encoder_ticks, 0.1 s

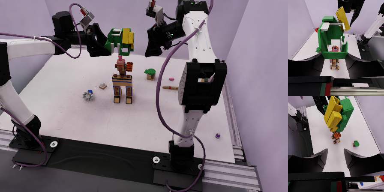R joints 9 90 106 -74 -52 -50, 305 -143 331, 21 83 -51, 97 -25 -2, 60. L joints -19 89 66 20 66 -1, 338 34 300, 10 -99 -2, -99 -10 6, 67. Camera -346 -219 727, 70 11 -71, 15 -99 0
2147,3069,3258,1204,1458,1475,60,1834,3061,2803,2274,2800,2034,67

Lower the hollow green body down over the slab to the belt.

2147,3069,3258,1204,1458,1475,60,1822,3077,2795,2334,2793,2030,55
